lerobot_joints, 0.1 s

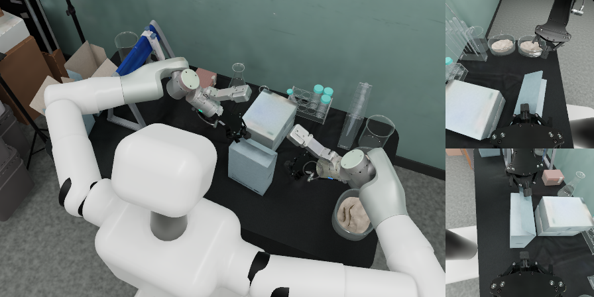R joints 108 74 -119 -110 55 15 44, 398 -150 224, 21 69 -69, 98 -17 13, 0. L joints -83 48 90 -97 -64 29 -38, 439 0 231, 10 -76 -64, -99 -13 0, 0. Camera -250 -233 1255, 50 23 -83, 42 -91 0
{"right_j1.pos": 108.2, "right_j2.pos": 73.9, "right_j3.pos": -119.5, "right_j4.pos": -109.9, "right_j5.pos": 55.3, "right_j6.pos": 15.0, "right_j7.pos": 44.0, "right_grip.pos": 0, "left_j1.pos": -83.3, "left_j2.pos": 47.7, "left_j3.pos": 90.0, "left_j4.pos": -97.3, "left_j5.pos": -64.2, "left_j6.pos": 28.7, "left_j7.pos": -38.3, "left_grip.pos": 0}

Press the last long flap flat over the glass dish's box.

{"right_j1.pos": 102.5, "right_j2.pos": 68.9, "right_j3.pos": -121.5, "right_j4.pos": -100.1, "right_j5.pos": 60.5, "right_j6.pos": 8.8, "right_j7.pos": 47.8, "right_grip.pos": 0, "left_j1.pos": -81.5, "left_j2.pos": 50.0, "left_j3.pos": 90.7, "left_j4.pos": -100.9, "left_j5.pos": -64.2, "left_j6.pos": 27.8, "left_j7.pos": -36.1, "left_grip.pos": 0}
